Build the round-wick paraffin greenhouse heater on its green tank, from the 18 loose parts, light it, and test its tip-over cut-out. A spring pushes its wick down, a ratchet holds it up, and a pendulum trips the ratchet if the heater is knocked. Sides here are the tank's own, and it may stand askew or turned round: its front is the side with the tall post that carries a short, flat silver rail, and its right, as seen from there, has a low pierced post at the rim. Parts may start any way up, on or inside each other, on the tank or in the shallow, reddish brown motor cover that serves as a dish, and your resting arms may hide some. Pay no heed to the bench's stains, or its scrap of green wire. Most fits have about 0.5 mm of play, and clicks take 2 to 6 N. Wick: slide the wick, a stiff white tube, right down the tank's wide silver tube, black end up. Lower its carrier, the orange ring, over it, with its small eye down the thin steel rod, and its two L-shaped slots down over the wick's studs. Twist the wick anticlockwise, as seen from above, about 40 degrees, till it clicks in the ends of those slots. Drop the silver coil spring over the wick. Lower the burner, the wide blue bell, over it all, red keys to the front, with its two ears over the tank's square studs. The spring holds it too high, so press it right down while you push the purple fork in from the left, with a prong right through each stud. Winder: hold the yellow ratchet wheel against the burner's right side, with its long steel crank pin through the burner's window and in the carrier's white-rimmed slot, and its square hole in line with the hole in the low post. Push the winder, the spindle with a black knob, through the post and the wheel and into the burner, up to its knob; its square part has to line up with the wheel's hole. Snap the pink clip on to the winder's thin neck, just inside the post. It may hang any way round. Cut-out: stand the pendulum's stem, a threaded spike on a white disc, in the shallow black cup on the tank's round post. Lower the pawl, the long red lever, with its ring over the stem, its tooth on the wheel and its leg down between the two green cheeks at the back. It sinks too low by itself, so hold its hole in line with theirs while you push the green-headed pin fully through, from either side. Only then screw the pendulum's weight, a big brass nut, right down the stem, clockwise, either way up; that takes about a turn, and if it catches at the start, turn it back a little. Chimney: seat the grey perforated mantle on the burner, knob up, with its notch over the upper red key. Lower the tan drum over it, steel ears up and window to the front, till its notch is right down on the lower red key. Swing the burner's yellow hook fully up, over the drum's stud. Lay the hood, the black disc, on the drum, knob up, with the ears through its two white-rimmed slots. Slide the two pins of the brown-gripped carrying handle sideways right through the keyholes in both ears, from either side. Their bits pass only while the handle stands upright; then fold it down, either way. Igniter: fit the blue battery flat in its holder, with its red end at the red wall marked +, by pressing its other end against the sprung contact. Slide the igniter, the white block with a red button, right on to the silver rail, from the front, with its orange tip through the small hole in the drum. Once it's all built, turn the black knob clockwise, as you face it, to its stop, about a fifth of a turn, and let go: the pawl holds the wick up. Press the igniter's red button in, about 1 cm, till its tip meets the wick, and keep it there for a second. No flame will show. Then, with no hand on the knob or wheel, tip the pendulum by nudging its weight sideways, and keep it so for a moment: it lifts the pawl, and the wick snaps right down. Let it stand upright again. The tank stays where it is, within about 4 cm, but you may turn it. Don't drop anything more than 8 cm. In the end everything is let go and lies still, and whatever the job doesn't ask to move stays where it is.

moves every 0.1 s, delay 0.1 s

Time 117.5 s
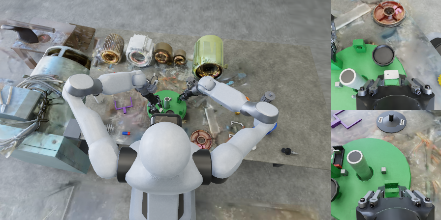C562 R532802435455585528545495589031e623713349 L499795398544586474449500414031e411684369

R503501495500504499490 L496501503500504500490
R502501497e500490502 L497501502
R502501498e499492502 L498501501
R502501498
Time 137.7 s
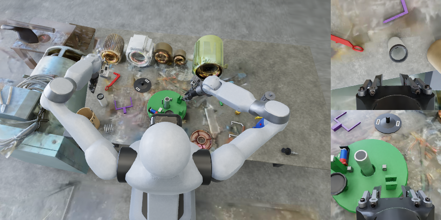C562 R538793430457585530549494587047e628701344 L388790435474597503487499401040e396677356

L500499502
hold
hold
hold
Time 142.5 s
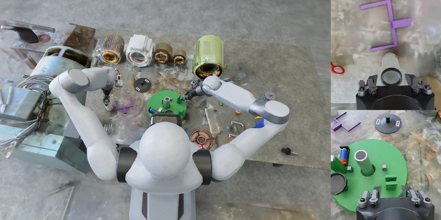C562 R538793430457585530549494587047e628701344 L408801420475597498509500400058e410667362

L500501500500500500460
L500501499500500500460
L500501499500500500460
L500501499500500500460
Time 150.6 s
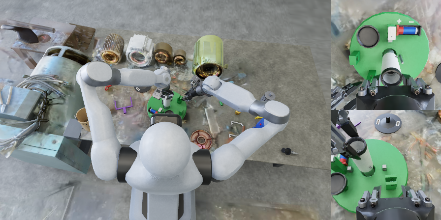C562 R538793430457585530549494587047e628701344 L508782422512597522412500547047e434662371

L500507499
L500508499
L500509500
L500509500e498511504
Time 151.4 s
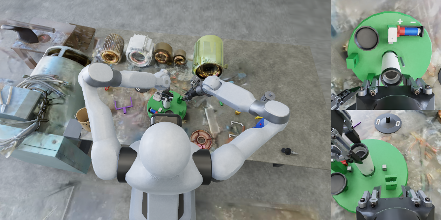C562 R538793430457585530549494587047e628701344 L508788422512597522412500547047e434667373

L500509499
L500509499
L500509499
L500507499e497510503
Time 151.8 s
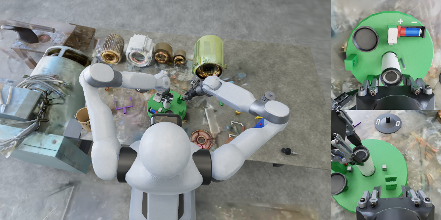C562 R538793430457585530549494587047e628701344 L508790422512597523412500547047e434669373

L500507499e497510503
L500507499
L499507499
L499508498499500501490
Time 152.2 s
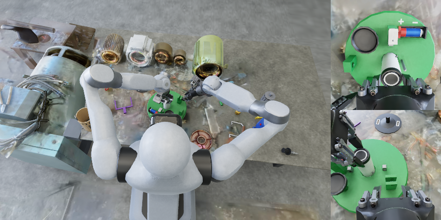C562 R538793430457585530549494587047e628701344 L508793422512597523412500547047e433671374

L499506498
L499504498
L499503498
L499503498
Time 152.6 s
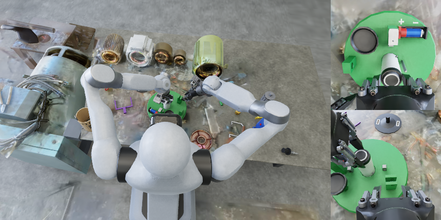C562 R538793430457585530549494587047e628701344 L508794422512597522412500547047e434672375

L500500500
hold
hold
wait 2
L500500500500500500519
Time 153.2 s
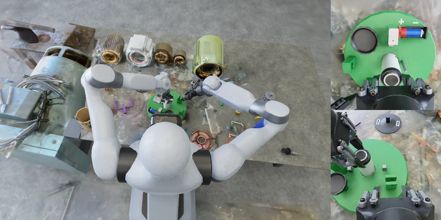C562 R538793430457585530549494587047e628701344 L508794422511597522412500547047e434672375

L500500500500500500519
L500500500500500500516
hold
hold
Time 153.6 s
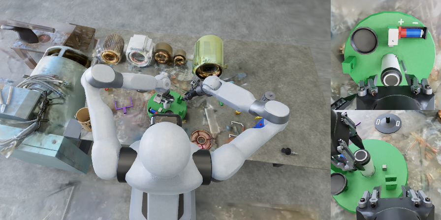C562 R538793430457585530549494587047e628701344 L508794422511597522412500547064e434671374

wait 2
L498481495
L496462491
L498469496
L501489499
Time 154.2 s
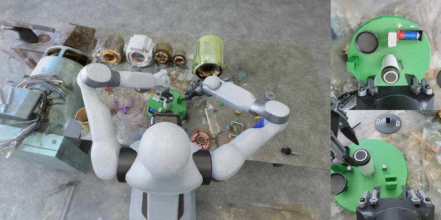C562 R538793430457585530549494587047e628701344 L507785421511597522412500547064e432667372

hold
hold
hold
R504499504501499499500e500497500
R516497515504499499500e501491499
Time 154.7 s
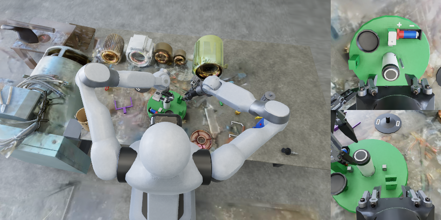C562 R538793430457585530549494587047e628700344 L507784420511597522412500547064e431666371

R534493529508498498500e503484495
R556490537510497496500e505478491
R573486540512495493500e507474487
R588483536512493490500e507472484
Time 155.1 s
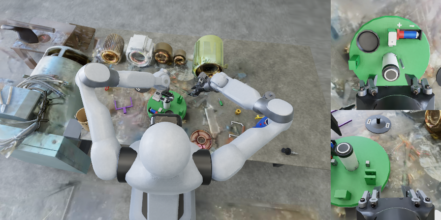C562 R553789441458582538543481588047e629694341 L507784420511597522412500547064e431666371

R598481525510492488500e507471482
R606481513508491486500e508472479
R607482499505490485500e507476479
R602484487501491485500e506480480
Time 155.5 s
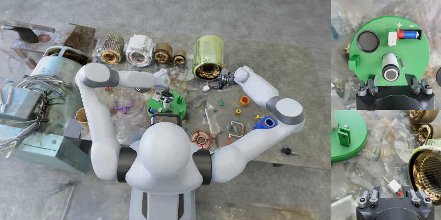C562 R596781448467584543520462590047e632682333 L507784420511597522412500547064e431666371

R590486481499492487500e505484483
R570489482498495490500e503489487
R544494487498498493500e502494492
R517497495e501498497
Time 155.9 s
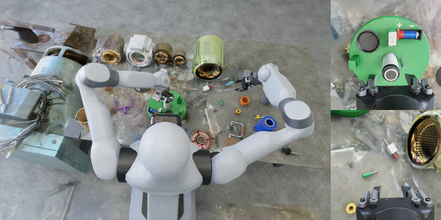C562 R623777441476589538507462592047e634677328 L507784420511597522412500547064e431666371

R504499499
hold
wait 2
R509511499499498496500e496499507
R529537497496491485500e485498526
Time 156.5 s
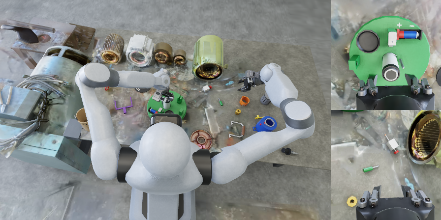C562 R627777441478590537504463593047e631676332 L507784420511597522412500547064e431666371

R549562494491481473500e469499549
R559568492487473467500e457505563
R556556493485469468500e451513562
R542538496485471474500e454517551
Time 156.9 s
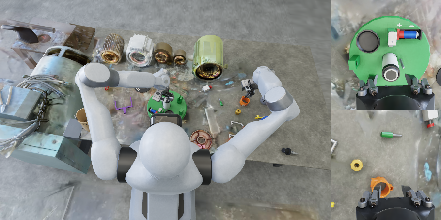C562 R645803438508598520456486589047e619677348 L507784420511597522412500547064e431666371

R524520500490481484500e469514531
R510507501496493494500e487506512
R505501500
hold
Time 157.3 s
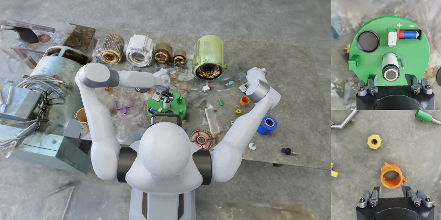C562 R651808438519597513441500581047e610681359 L507784420511597522412500547064e431666371

hold
hold
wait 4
R499502500500500500528
R498504500500500500528
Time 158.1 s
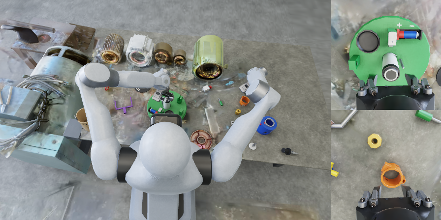C562 R651809438519597513441501581056e609681359 L507784420511597522412500547064e431666371

R498504499500500500519
R498504499500500500505
R498505500
R498505500
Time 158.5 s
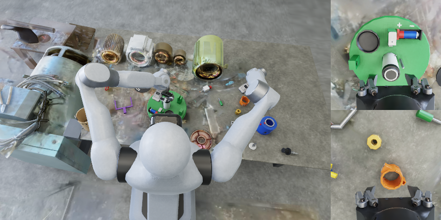C562 R651810437519597513441501581075e609682360 L507784420511597522412500547064e431666371

R498504500
R498504500
R497505500
R497505500
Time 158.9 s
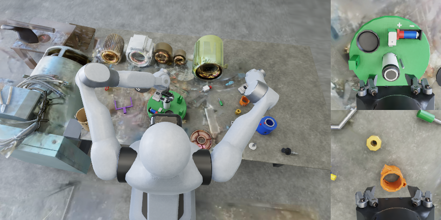C562 R650812437519597513441501581075e609683360 L507784420511597522412500547064e431666371

R497505500501500500500
R497504500
R498504498
R500504500
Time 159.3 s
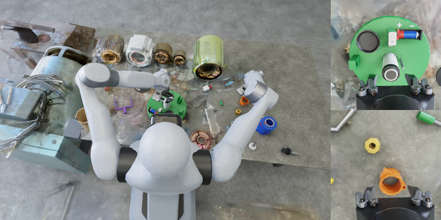C562 R649814437519597514441500581075e609684360 L507784420511597522412500547064e431666371

R501505500
R501504501
R500504502
R500504502
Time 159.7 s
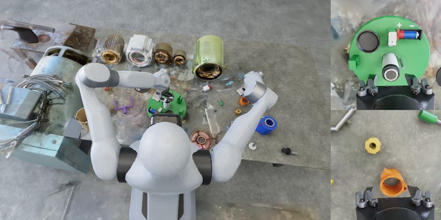C562 R650816437519597513442500581075e609685361 L507784420511597522412500547064e431666371

R500504502
R500504502
R500505501
R500505501
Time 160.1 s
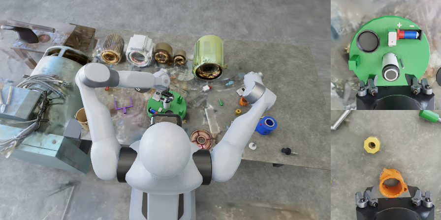C562 R650818437519597514441500581075e609687361 L507784420511597522412500547064e431666371

R501504501
R500504502
R500504502
R500504502
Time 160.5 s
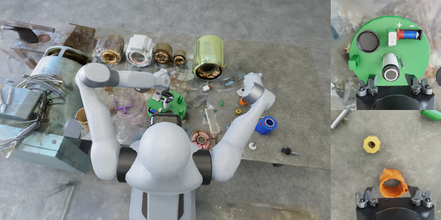C562 R651819437519597513441500581075e608689362 L507784420511597522412500547064e431666371

R501504502
R500504501
R499502501500500500460
R499500501500500500460
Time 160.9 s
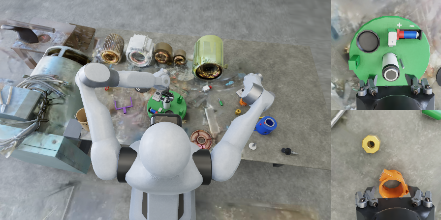C562 R651821438519597513441500581070e608690362 L507784420511597522412500547064e431666371

R499500501500500500460
R500500500500500500460
R500500500500500500460
R500500500500500500460
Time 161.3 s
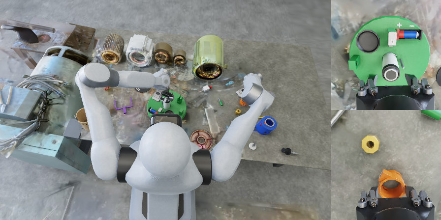C562 R651821438519597513441500581058e608691362 L507784420511597522412500547064e431665371

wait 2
L497499495502504501500e498496497
L491497481505514505500e497485492
L485496462508525510500e497473485
L480496449508530512500e497468481
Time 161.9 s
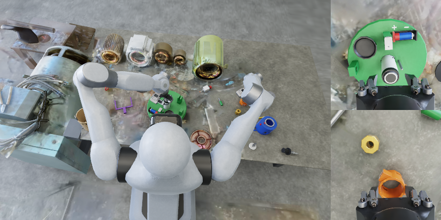C562 R651821438519597514441500581058e608691362 L505783416510596526420492559064e430662369

L480497446505528510500e497470481
L484499461503519507500e497479486
L492500482501508503500e499491494
L498500495
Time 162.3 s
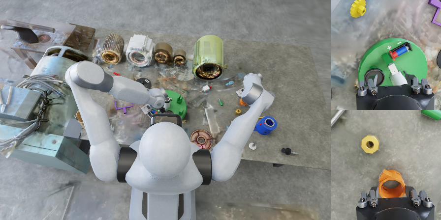C562 R651821438519597514441500581058e608691362 L499782399507595531445478581064e429652363

hold
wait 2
L490508498499500503500e503501502
L462529492498501511500e509506507
L426551483496502521500e516512513
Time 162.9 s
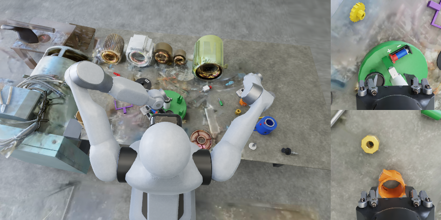C562 R651821438519597514441500581058e608691362 L495784399504595531446476581064e430652364

L396561472494504529500e522517517
L380554466494506533500e526520518
L377540464493508533500e527521518
L389524467493509530500e524521515
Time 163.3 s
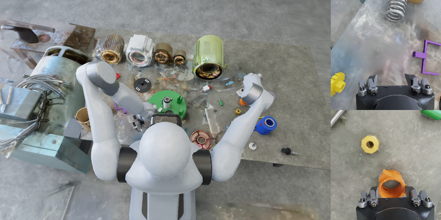C562 R651821438519597514441500581058e608691362 L455804390468591526466463586064e439658369

L412510475494508524500e520518512
L446503483496505515500e513511507
L478500493498502506500e506505503
L496500498
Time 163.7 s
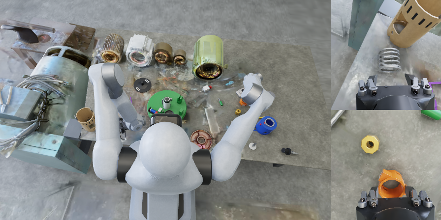C562 R651821438519597514441500581058e608691362 L425809382445580525485462591064e446664374

hold
hold
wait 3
R500482500
R500465500
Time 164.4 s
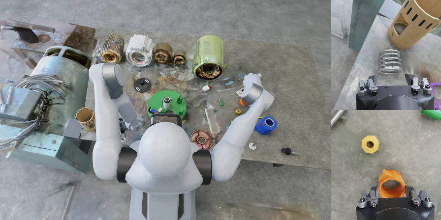C562 R651820437519597513441501581058e608690362 L425809382445580524485462591064e446664374

R499472504
R498491502
R499501498
hold
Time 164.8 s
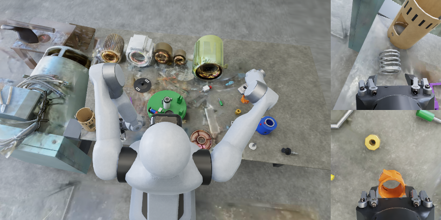C562 R651812438519597514441500581058e609684360 L425809382445580525485462591064e446664374

R487499504500498501490e498497501
R451497512499494503490e492491504
R402490522498487506490e483483507
R356480527498479508490e475476509
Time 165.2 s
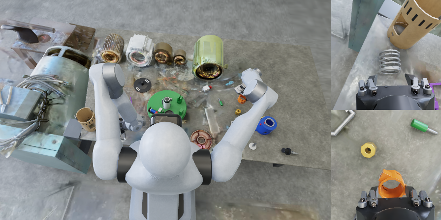C562 R632811441515598513435500576058e606680361 L425809382445580525485462591064e446664374

R329468519498473508490e470470508
R390477507499483505490e481481505
R387469497500480503490e479479503
R358454480500471500490e472472502
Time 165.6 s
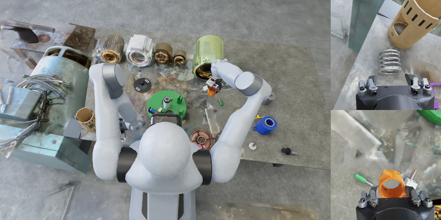C562 R583801444506599513416499554058e596671364 L425809382445580525485462591064e446664374

R381462488502477503490e476478502
R401463475503478500490e479479499
R396456459504472496490e474476498
R410464470503478500490e478481499
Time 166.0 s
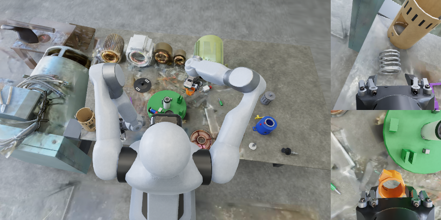C562 R530782434500598518401497516058e587663364 L425809382445580525485462591064e446664374

R439472469503483498490e484485497
R447472467504483496490e484485496
R446475470504484499490e485487497
R482490488502494500490e495495498
